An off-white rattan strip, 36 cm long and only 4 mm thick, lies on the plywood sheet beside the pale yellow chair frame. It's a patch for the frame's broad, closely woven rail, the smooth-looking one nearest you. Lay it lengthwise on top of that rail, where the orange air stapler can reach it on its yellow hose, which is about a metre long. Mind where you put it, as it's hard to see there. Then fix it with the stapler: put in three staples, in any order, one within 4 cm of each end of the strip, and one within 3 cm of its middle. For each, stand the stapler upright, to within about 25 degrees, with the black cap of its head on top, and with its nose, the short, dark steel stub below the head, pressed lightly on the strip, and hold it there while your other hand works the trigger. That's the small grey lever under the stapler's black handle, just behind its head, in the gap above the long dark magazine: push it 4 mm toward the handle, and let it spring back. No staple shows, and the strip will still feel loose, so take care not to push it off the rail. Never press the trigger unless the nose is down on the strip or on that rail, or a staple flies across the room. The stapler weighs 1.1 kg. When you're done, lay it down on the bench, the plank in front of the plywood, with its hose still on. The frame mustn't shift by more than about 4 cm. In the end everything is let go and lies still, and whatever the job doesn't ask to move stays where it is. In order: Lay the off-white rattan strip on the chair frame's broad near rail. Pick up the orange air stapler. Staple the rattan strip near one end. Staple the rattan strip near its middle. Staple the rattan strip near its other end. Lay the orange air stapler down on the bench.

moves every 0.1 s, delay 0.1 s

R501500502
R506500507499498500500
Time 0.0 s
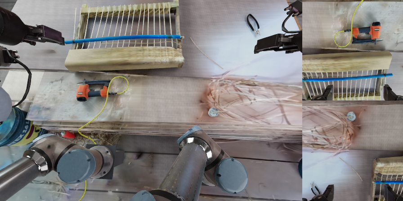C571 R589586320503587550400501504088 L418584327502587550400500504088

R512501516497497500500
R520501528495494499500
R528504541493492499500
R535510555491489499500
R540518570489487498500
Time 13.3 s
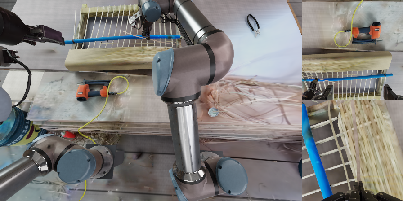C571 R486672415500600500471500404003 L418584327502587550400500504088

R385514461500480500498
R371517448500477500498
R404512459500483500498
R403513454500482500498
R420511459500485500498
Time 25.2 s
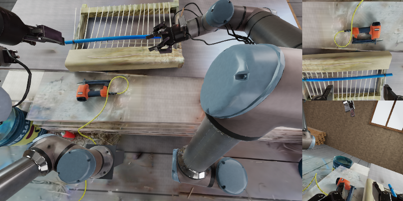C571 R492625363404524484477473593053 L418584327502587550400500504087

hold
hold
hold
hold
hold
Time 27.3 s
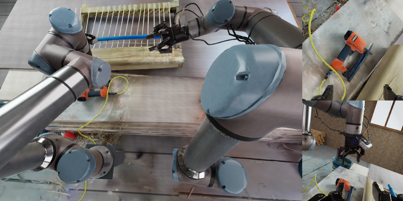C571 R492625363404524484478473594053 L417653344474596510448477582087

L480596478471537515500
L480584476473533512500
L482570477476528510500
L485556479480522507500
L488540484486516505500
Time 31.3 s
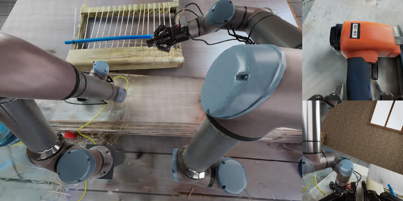C571 R492625363404524484478473594001 L401715335459591490490507599044

L500500501500500500460
L500500501500500500460
L500500501501500500460
hold
hold
hold
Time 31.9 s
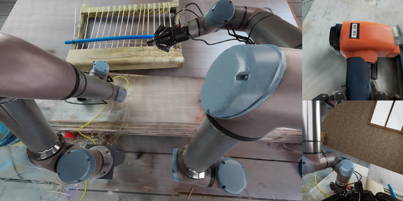C571 R492625363404524484478473594000 L401715335459591490490506599043

hold
hold
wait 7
L500497499
L500494500
L500486500
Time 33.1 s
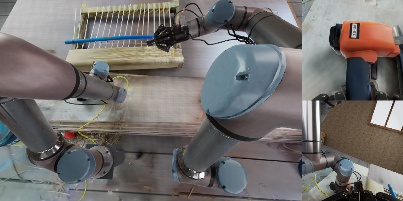C571 R492625363404524484478473594000 L401715335459591490490506599043

L500478501
L500471501
L501465501500501500490
L500457502500506500490
L500450502500510500490
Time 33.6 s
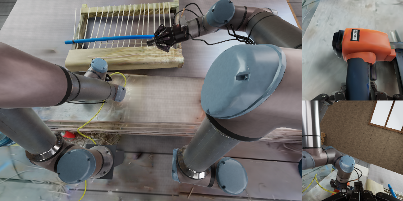C571 R492625363404524484478473594000 L401708334459591490490506599043

L498446503500516500490
L495444503500522500490
L491449503501526500490
L488454503501530500490
L485458503501532500490
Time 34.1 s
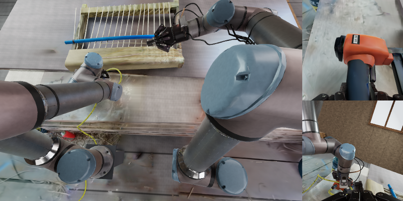C571 R492625363404524484478473594000 L400692335458591498510507599043

L483461504501533500490
L481463504501533500490
L481464505501533500490
L481464505501534500490
L481464505501534500490
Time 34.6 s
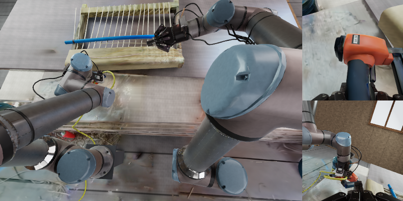C571 R492625363404524484478473594000 L395681336460591513544507590043

L481464504501534500490
L481464504501534500490
L482465504501533500490
L482466504501532500490
L485471504501527500490
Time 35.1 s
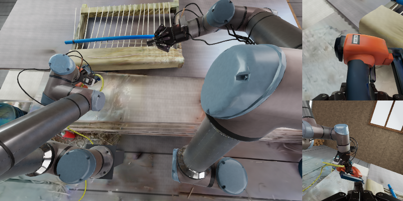C571 R492625363404524484478473594000 L389671336468591525572506569043

L488476503501522500490
L492483503501515501490
L495488503501509500490
L497492503501505500490
L498494503
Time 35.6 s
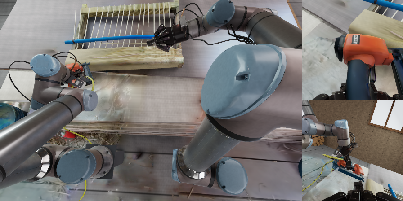C571 R492625363404524484478473594000 L387666337472591530583507555043

L499496503
L500496503
L500497502
L500498502
hold
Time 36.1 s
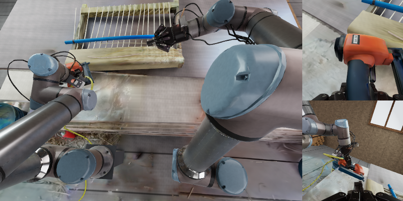C571 R492625363404524484478473594000 L386665337473591532584506554043

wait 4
L500501500
L501500504501502500490
L501500510502505500490
L502499517503508501490
L502499525504512501490
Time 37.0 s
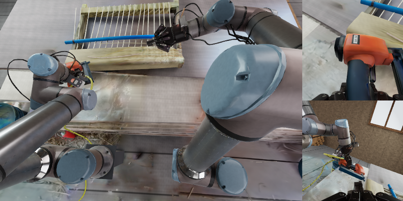C571 R492625363404524484478473594000 L387665339474591533585506552043

L502498533505516501490
L502497540507520502490
L501496546509523503490
L500495551511526505490
L499494554512528507490
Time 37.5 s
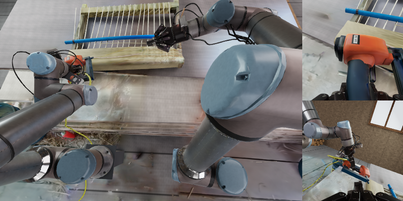C571 R492625363404524484478473594000 L387664350479588544593504535043

L497493557514531510490
L495492558516532513490
L492490558517533516490
L489489556519534519490
L487489553520534522490
